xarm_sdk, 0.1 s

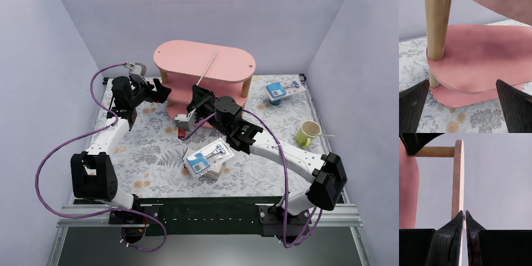R 346 48 371, 71 70 -3, 1 2 100, 3. L 460 198 255, 84 -52 -17, -47 -84 26, 91. Camera -172 16 949, 51 2 -86, 0 -100 -2
right.set_servo_cartesian([345.6, 48.1, 370.6, 91.6, 0.4, 134.6])
right.set_gripper_position(30)
left.set_servo_cartesian([460.0, 197.6, 255.4, 123.2, -72.1, 26.4])
left.set_gripper_position(850)

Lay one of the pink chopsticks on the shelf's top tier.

right.set_servo_cartesian([347.5, 42.1, 369.8, 89.4, -0.3, 134.2])
right.set_gripper_position(0)
left.set_servo_cartesian([460.0, 197.6, 255.6, 123.1, -72.1, 26.5])
